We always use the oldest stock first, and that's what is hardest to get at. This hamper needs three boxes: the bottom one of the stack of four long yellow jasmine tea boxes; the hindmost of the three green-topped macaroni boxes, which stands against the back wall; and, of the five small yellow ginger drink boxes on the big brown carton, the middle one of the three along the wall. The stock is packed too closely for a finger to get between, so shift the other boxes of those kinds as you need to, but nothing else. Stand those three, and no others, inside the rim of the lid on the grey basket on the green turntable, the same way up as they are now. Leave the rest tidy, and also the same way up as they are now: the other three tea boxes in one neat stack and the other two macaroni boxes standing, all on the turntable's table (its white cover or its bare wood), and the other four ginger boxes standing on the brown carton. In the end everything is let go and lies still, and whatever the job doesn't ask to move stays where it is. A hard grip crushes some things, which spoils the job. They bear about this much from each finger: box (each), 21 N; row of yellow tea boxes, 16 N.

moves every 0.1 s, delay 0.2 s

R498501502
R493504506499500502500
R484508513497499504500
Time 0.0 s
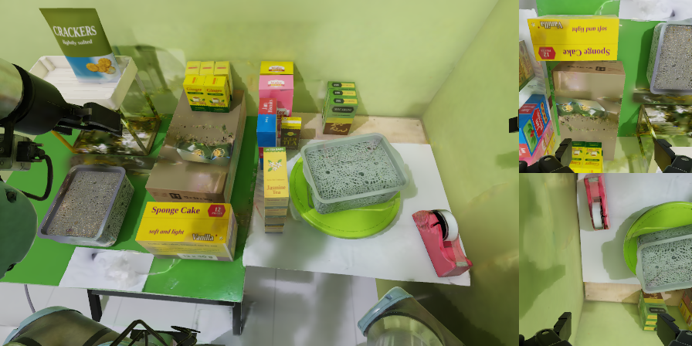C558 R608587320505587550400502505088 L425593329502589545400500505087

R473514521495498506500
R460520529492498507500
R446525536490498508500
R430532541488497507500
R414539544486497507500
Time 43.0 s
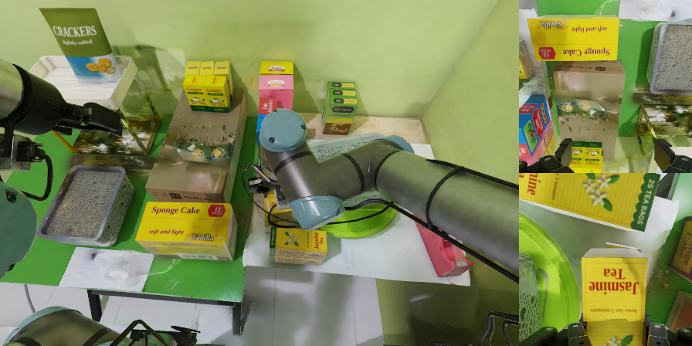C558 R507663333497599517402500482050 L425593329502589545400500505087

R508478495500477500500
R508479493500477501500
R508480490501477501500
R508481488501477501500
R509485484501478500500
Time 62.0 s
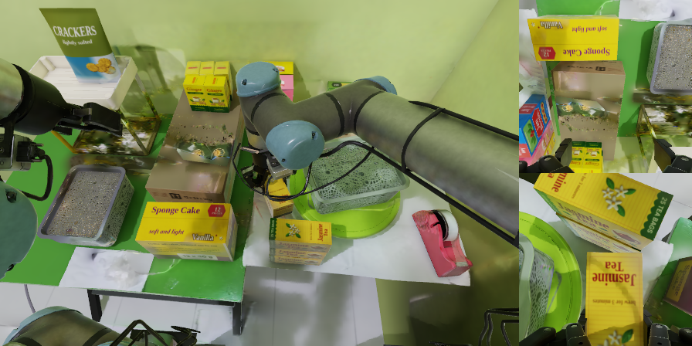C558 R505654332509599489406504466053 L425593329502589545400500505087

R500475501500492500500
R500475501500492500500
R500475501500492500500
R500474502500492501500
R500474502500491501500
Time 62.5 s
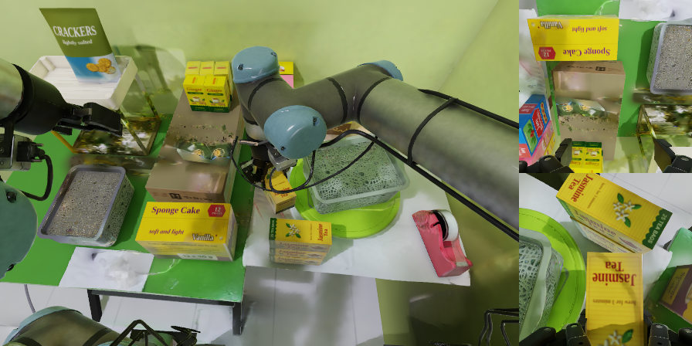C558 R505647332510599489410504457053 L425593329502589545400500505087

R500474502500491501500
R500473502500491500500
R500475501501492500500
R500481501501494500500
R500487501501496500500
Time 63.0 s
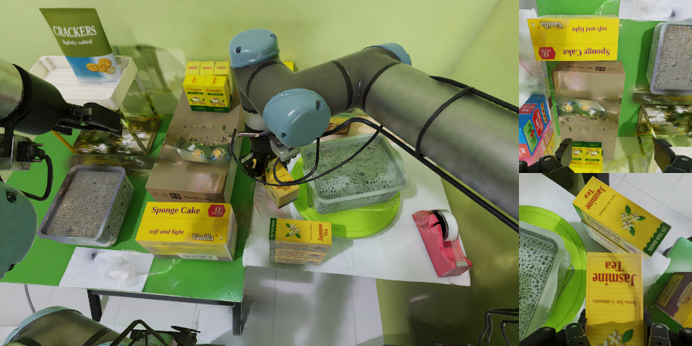C558 R505640332510599490414503450053 L425593329502589545400500505087

R500492501
R500495501
R500497502
R500498502
hold
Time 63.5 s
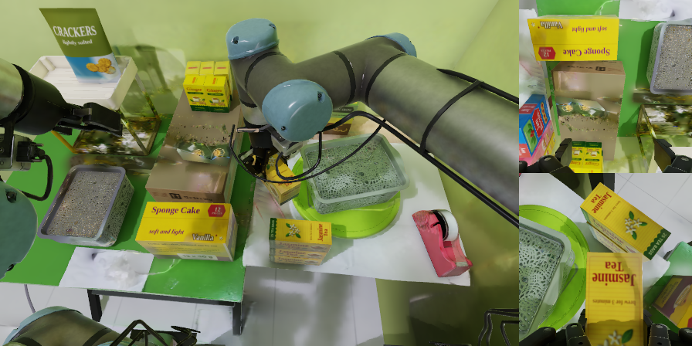C558 R505636332510599491416504446053 L425593329502589545400500505087

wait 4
R501501500
R504501501499498500500
R508501502500494500500
R514501504500490501500
R521502505500486501500
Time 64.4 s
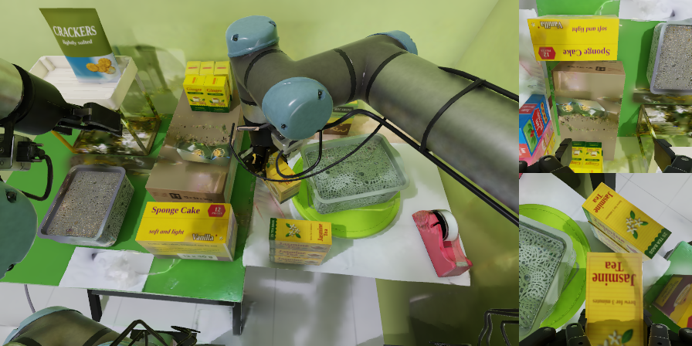C558 R506636332510599491416504446053 L425593329502589545400500505087

R527501506500482502500
R533501507500478502500
R537501508500475502500
R541501508500472502500
R545501507500470501500
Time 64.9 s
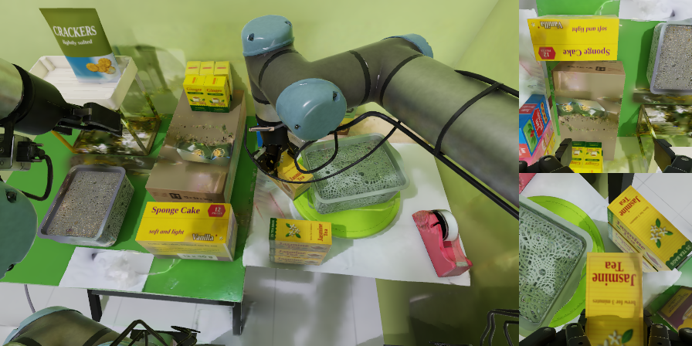C558 R512636334510599492425502433053 L425593329502589545400500505087

R547501507500468501500
R549502506500466501500
R551502505500465500500
R551503503500465500500
R551503502500465499500
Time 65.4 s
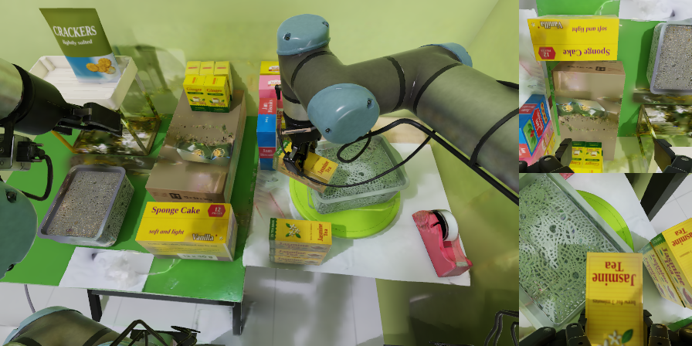C558 R525637337511599495450501413053 L425593329502589545400500505087

R549503500500466499500
R547504499500467499500
R545504498499468499500
R541504497499470498500
R538503497499473498500
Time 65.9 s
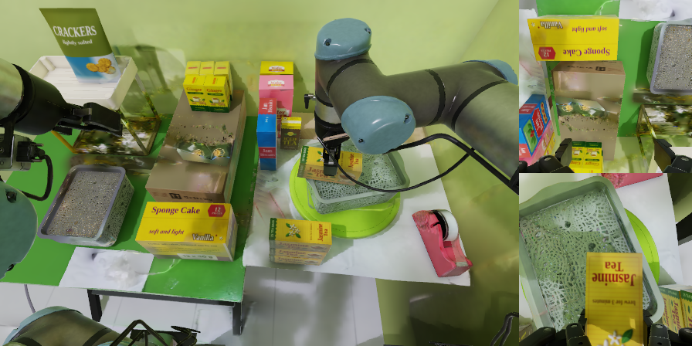C558 R540638338512599499484501401053 L425593329502589545400500505087

R533503496499476498500
R528502496499480498500
R523502497499484498500
R516502497500488499500
R510501498500493499500
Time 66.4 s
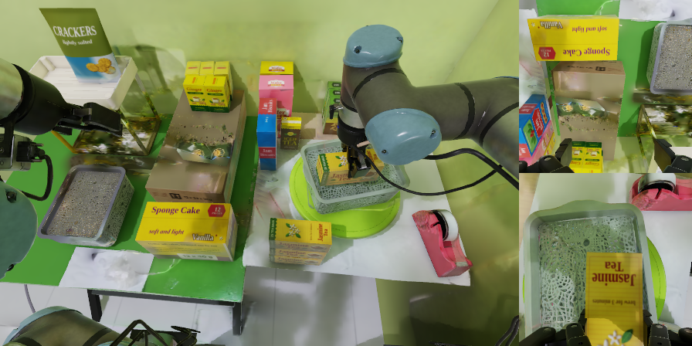C558 R551639337514599502511500401053 L425593329502589545400500505087

R506501498500496500500
R503500499
hold
hold
hold
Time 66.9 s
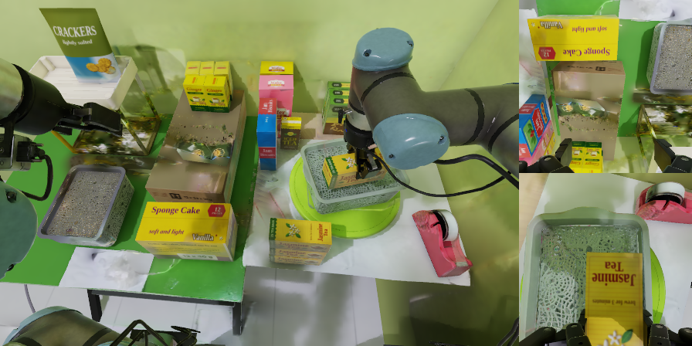C558 R554639337514599502519500402053 L425593329502589545400500505087

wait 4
R500505500
R500510500
R500515501
R500519501
R500518501
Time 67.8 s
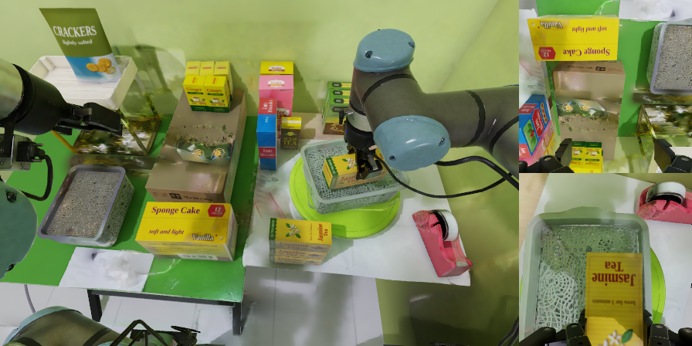C558 R555640336514599503519500402053 L425593329502589545400500505087

R500515500
R500511500
R500507500
R500505500500500500521
R500504500500500500521
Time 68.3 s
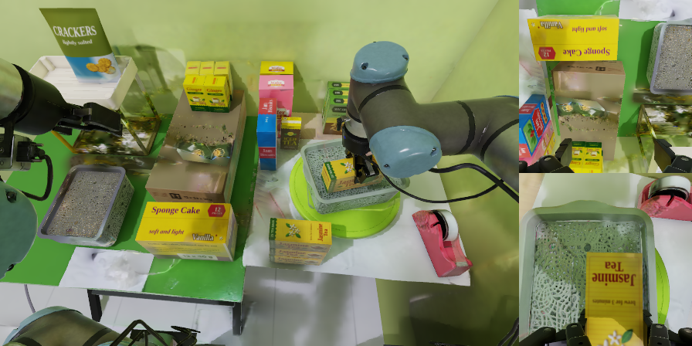C558 R555644337514599503519500402053 L425593329502589545400500505087

R500503500500500500521
R500502500500500500521
R500496500500500500515
R500489500
R500483500
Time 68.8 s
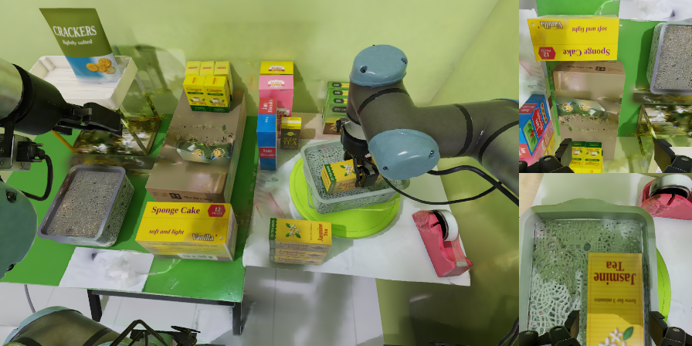C558 R555645337514599503519500402074 L425593329502589545400500505087

R500477501
R500474501
R500475501
R500474501500504502477
R500474500501508504477
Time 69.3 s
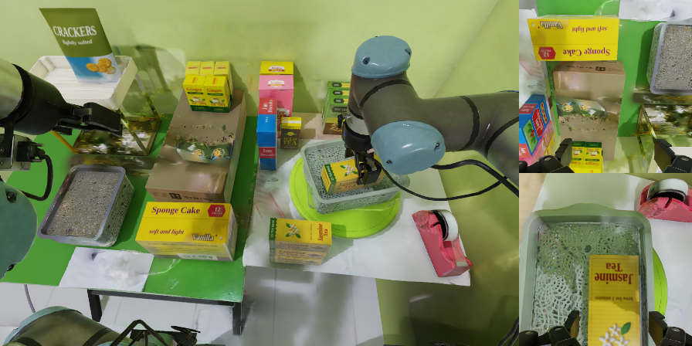C558 R555641336514599502519500402074 L425593329502589545400500505087

R499473500501512506477
R499477500501512506490
R500482500501510504484
R500488500501506503500
R500492500501504501500
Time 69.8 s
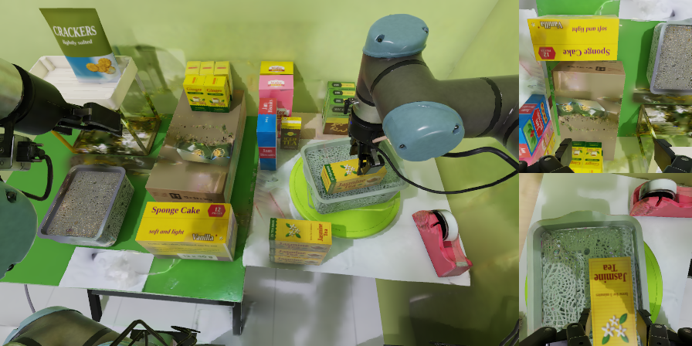C558 R554635337510599502511501401051 L425593329502589545400500505087

R500495500
R500496501
R500496501
R500497501
R500498500
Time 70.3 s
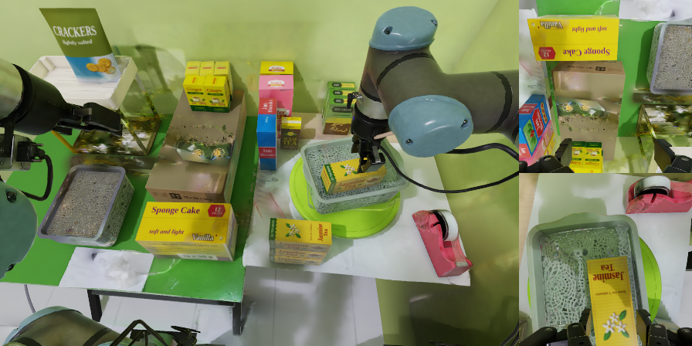C558 R554633337509600502507501400051 L425593329502589545400500505087

hold
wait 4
R501501507500501501500
R504501525500505503500
R509503553501511505500
R517507586501517508500
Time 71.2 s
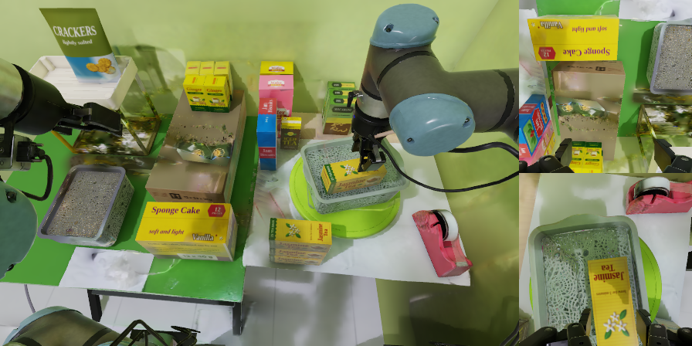C558 R554632337509600502506502400051 L425593329502589545400500505087

R527514616502524511500
R524514598502520509500
R535522613502524511500
R546532623502526512500
R540528600502522510500
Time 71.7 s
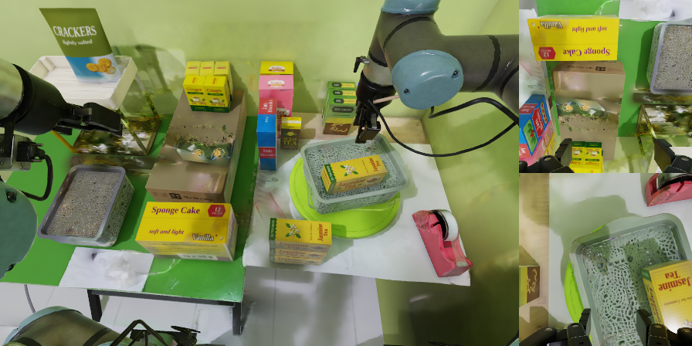C558 R559634361501600503489503401051 L425593329502589545400500505087

R550538608502524511500
R558545608502525511500
R548538585502520509500
R552542583502520509500
R549541572502518509500
